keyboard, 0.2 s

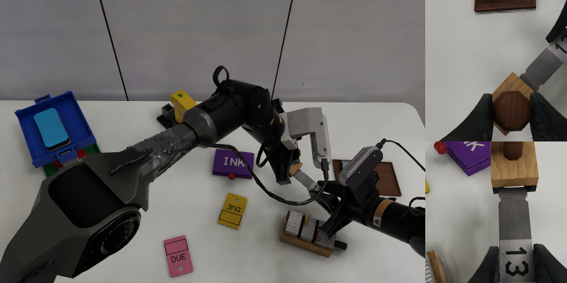R 218 621 334, -54 55 64, 71 -11 69, 21. L 158 559 384, 50 85 16, 0 19 -98, 24. Camera 688, 0 80 59, 100 0 0

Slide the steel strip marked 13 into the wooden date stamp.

R> a3 w1 x21 L> a3 f1 w2 x24
